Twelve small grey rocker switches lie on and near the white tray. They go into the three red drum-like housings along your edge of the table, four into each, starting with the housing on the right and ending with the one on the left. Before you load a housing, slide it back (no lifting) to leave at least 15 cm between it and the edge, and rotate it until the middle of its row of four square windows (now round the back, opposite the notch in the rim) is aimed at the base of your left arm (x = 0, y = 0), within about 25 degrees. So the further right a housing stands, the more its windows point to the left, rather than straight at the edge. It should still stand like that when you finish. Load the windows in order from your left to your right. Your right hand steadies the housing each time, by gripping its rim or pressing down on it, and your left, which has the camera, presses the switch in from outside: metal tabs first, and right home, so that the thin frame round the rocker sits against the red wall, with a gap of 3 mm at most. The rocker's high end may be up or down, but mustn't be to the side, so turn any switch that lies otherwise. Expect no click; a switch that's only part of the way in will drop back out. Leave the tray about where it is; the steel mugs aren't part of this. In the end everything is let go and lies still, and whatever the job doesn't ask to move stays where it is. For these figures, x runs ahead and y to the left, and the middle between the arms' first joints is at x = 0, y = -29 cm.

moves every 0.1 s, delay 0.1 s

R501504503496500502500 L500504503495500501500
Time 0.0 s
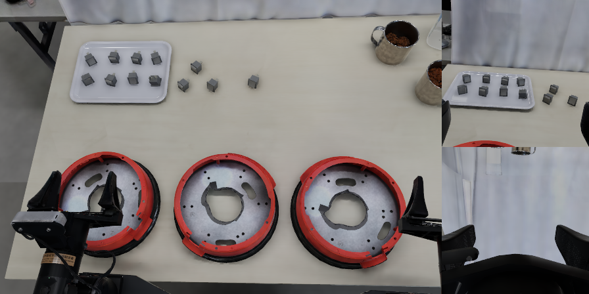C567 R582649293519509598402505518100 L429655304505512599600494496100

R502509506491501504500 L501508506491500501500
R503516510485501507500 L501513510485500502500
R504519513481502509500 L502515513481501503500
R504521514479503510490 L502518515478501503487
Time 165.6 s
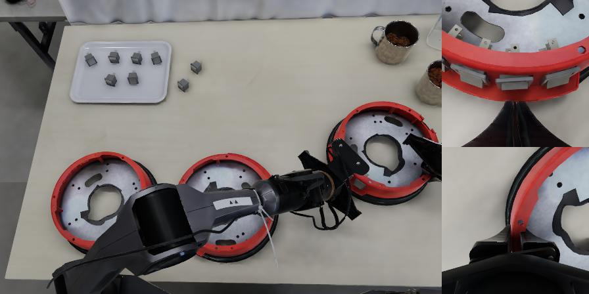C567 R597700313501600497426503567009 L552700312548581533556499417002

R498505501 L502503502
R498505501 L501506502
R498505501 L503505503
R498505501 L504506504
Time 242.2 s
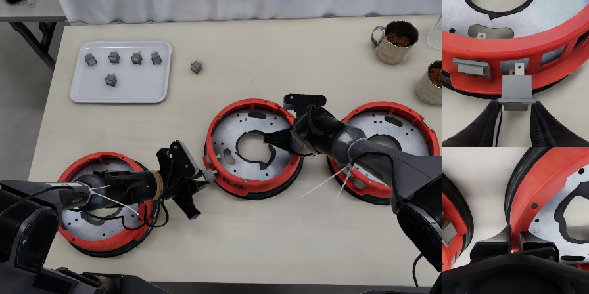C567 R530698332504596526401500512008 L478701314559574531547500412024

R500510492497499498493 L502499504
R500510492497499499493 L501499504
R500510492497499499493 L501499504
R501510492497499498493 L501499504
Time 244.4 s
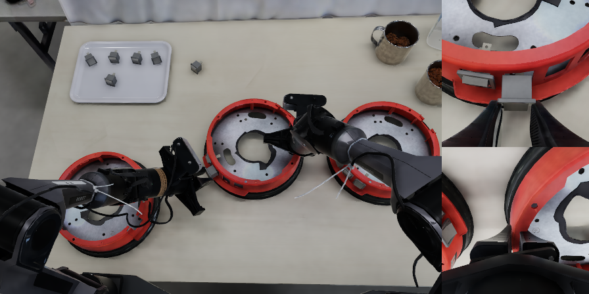C567 R530698332504596527401500512008 L479701316559574532548499413024

R500510492497499499493 L498505503
R500510492497499498493 L498505502
R500510491497499498493 L498505501
R500510492497499499493 L498504501
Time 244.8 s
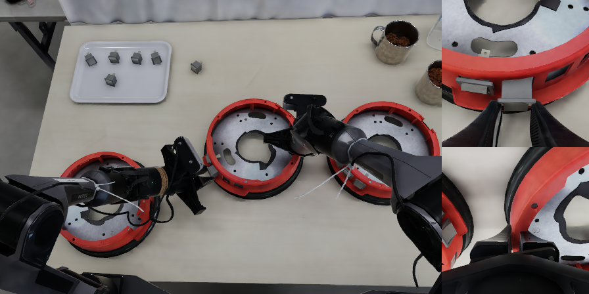C567 R530698332504596527401500512008 L480701317560573532547499412024

R500510492497499499493 L499503500
R501510492497499498493 L500502500
R500510492497499498493 L501502501
R500510492497499499493 L501501501
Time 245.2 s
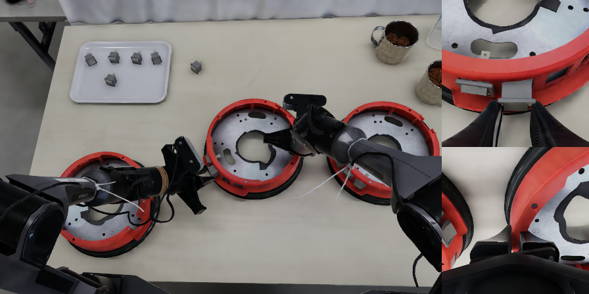C567 R530698332504596527401500512008 L481701317560573532547499412024

R500510492497499499493 L501500500498497503500
R501510492497499498493 L501500499497495505500
R500510492497499498493 L500500498496494507500
R500510492497499499493 L499500498497494507500
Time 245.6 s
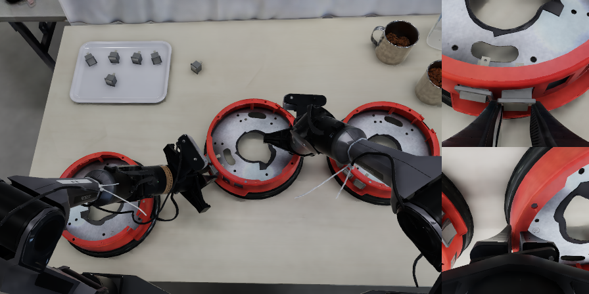C567 R530698332504596527401500512008 L482701317556576533552498415024

R501510492497499499493 L499500499497494506500
R500510492497499498493 L499499499498495506500
R500510491497499498493 L500499500498496505500
R500510491497499499493 L500499500498496505500
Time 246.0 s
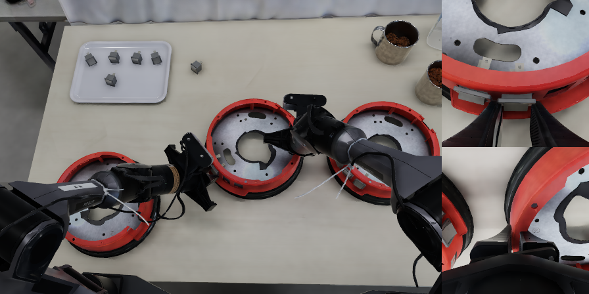C567 R530698332504596527401500512008 L482700317550580533557498418024

R500510492497499499493 L501499500499497504500
R500510492497499498493 L501500500499497504500
R500510492497499498493
R501510492497499499493
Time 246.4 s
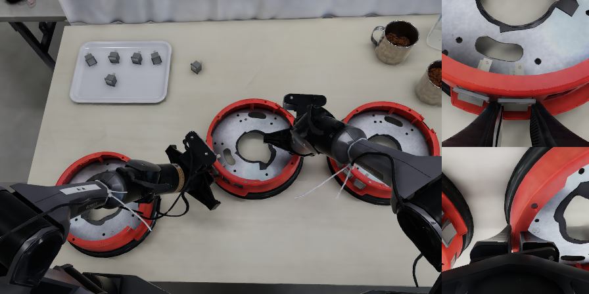C567 R530698332504596527401500512008 L483700317545583533560499420024

R501510492497499499493
R500510491497499498493
R500510491497499499493
R500510491497499499493
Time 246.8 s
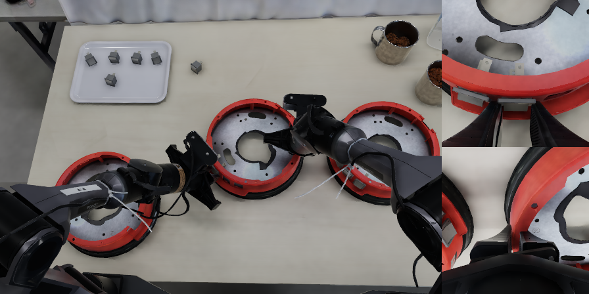C567 R530698332504596527401500512008 L483700317545583533560499420024

R500510492497499498493
R500510491497499498493
R501510492497499499493
R500510492497499499493
R500510492497499498493
R500510491497499498493
R500510492497499499493
R500510492497499499493 L501500500
R501510492497499498493 L502500499
R500510491497499498493 L501499499500500500514
R500510492497499499493 L501499499500501500505
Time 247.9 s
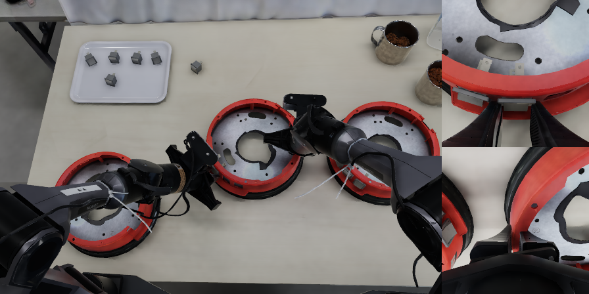C567 R530698332504596527401500512008 L483700317545583534561500420028

R500510492497499499493
R500510492497499498493
R500510492497499498493
R501510492497499499493
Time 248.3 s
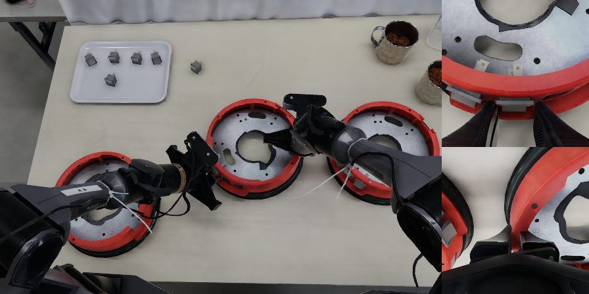C567 R530698332504596527401500512008 L483700317545583533560500420029

R500510492497499499493
R500510492497499498493 L498500499
R500510491497499498493 L495500497
R500510492497499499493 L493501497500499500504
